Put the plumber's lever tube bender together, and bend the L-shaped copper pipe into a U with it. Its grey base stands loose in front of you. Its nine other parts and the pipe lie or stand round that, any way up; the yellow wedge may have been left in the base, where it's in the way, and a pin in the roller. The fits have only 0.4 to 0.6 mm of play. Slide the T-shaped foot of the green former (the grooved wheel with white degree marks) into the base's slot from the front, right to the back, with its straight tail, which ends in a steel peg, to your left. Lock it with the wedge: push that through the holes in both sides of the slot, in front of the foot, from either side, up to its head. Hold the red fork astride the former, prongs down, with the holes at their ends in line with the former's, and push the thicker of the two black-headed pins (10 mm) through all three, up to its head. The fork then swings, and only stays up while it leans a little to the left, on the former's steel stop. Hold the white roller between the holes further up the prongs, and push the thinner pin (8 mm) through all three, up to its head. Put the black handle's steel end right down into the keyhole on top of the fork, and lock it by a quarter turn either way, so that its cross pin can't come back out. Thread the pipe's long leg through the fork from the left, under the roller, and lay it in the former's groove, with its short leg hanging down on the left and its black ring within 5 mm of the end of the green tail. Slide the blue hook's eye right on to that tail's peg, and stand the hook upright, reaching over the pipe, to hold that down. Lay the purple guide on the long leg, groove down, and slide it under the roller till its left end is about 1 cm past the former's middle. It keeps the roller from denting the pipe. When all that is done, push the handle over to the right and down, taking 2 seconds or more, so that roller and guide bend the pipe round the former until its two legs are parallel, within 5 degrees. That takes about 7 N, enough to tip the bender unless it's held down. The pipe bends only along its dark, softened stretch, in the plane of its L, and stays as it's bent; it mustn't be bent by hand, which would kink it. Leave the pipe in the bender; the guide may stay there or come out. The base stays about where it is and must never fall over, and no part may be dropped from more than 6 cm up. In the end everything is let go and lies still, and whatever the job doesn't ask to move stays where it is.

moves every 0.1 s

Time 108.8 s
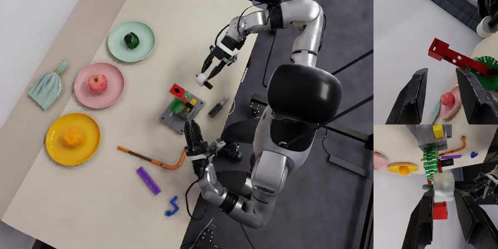C573 R515701355444556439569491428024e584662384 L502694317474471592544581538033e550714249

R489493500493494510490 L505478515492499511500
R486495496493494510490 L505490516491499511500
R482496490491493512490 L505499519489499513500
R480497488490493513490 L507507522489499515500
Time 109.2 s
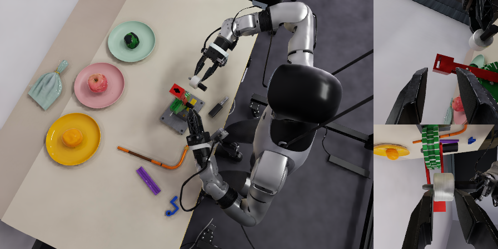C573 R509699352444541428577494436024e578665385 L504688323477477595531590530033e545714250

R483495492491495511490 L506516519490499512500e498506512
R486495494493496509490 L505519516492499510500
R490496496495497507490 L503514511495499508500
R492497497496498506490 L502513509495500506500
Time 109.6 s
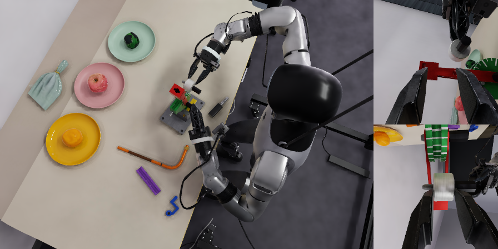C573 R504698349445528422581498442024e572670385 L506693328479484596518596520033e545716254

R494496498496498505490 L502510507497500505500
R494497498497499504490 L502509507498500504500
R495497498497499503490 L502508506498500503500
R496497497497499503490 L502508506498500503500
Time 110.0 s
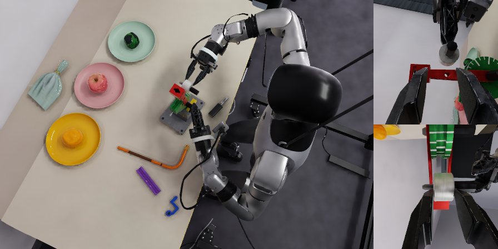C573 R502698348445524420583499444024e570672385 L506697330479487597514598516033e545716254

R496497498497499503490 L502507506498500503500
R496497498497499503490 L502507506499500503500
R497498499498499503490 L501504504
R498498500 L501502503
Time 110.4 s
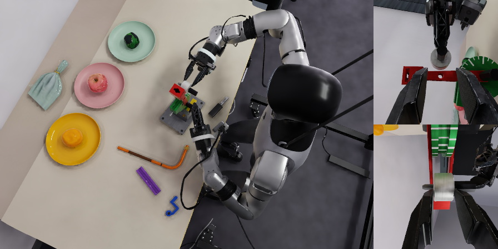C573 R501698347446521419583500445024e568673385 L507699331479488597512598515033e545717255

R499498501e497497499 L501500502
Re497496499 L501499502
L501499502
R500502501 L501499502
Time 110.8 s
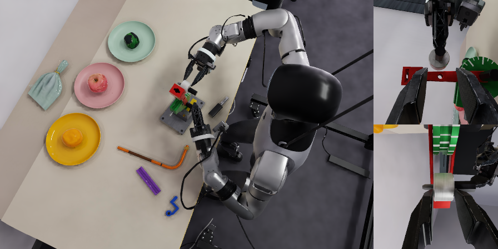C573 R501697347446520418583501445024e568672385 L507699331479488597512598515033e545717255

hold
hold
hold
hold
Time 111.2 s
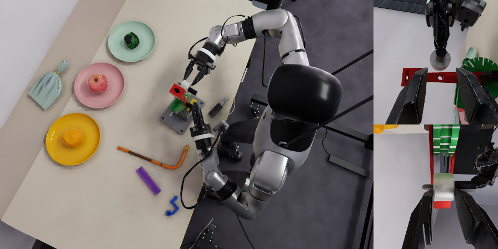C573 R501697347446520418583500445024e568672385 L507699332479488597512598515033e545717255

hold
hold
hold
hold
L498499507500499501500
